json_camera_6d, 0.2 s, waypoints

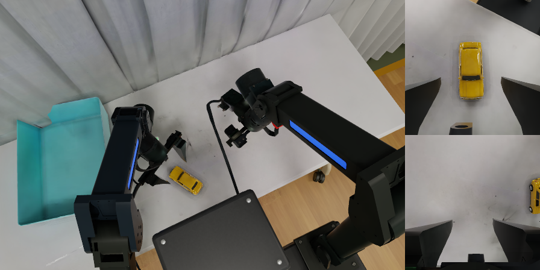R 112 -12 740, -17 25 95, -74 60 -30, 61. L -77 105 762, 45 57 69, -58 77 -26, 76. Camera 844, 0 -31 -95
{"right": {"position": [0.112, -0.012, 0.740], "rotation": [0.650, 0.755, -0.083, -0.740, 0.605, -0.295], "gripper": 0.061}, "left": {"position": [-0.077, 0.105, 0.762], "rotation": [0.675, 0.284, -0.681, -0.583, 0.771, -0.257], "gripper": 0.076}}

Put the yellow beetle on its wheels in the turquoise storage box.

{"right": {"position": [0.112, -0.011, 0.740], "rotation": [0.651, 0.755, -0.083, -0.739, 0.605, -0.296], "gripper": 0.060}, "left": {"position": [-0.075, 0.106, 0.765], "rotation": [0.674, 0.280, -0.683, -0.584, 0.769, -0.260], "gripper": 0.075}}
